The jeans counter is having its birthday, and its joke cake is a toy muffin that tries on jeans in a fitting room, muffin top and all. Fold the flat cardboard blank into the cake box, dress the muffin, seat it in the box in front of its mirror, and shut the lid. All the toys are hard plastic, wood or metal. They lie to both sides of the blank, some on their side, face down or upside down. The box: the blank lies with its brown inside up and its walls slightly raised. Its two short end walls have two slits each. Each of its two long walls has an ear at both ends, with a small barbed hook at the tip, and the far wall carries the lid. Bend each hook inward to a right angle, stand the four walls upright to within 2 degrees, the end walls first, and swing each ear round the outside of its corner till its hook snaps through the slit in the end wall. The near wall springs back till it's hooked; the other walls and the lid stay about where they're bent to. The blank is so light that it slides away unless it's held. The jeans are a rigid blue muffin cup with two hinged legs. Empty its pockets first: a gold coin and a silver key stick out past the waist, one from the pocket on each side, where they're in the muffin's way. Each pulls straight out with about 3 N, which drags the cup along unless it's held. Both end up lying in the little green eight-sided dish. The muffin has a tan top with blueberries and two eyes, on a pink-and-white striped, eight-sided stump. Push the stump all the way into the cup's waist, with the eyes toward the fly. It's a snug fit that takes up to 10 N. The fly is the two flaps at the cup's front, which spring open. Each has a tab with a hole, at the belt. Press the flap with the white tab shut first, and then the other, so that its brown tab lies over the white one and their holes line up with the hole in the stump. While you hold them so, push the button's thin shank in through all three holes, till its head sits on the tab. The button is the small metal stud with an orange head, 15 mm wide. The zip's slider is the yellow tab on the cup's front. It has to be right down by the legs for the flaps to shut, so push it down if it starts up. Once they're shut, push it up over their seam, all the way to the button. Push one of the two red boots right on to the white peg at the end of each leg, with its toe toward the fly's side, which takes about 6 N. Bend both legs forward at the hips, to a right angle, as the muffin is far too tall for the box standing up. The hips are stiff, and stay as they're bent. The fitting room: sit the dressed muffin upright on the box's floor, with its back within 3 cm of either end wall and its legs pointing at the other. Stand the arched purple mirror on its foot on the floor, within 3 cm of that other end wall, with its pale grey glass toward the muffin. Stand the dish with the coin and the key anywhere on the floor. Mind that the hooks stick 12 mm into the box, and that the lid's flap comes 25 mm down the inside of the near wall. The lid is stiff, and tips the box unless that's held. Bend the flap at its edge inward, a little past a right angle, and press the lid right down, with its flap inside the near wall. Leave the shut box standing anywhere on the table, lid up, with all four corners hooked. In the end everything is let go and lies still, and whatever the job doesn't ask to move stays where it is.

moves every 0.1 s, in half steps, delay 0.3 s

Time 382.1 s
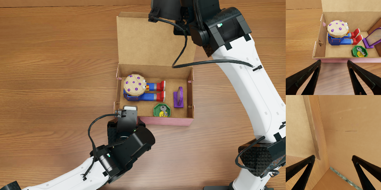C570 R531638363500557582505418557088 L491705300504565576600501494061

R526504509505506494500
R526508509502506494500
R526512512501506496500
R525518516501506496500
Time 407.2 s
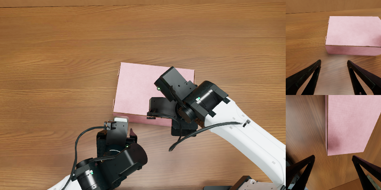C570 R531686300502597524504476597088 L485696289506564576600502491060

hold
hold
hold
hold
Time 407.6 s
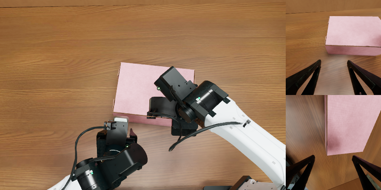C570 R531685300502597524504476597088 L485696289506564576600502491060

hold
hold
hold
hold
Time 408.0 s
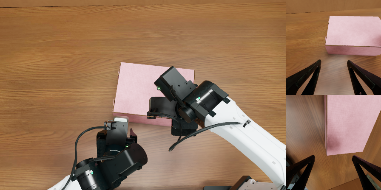C570 R531685300502597524504476597088 L485696289506564576600502491060

hold
hold
hold
hold
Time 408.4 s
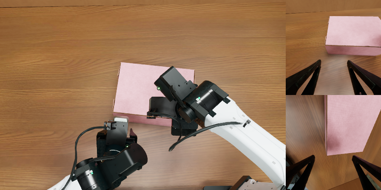C570 R531685300502597524504476597088 L485696289506564576600502491060

done
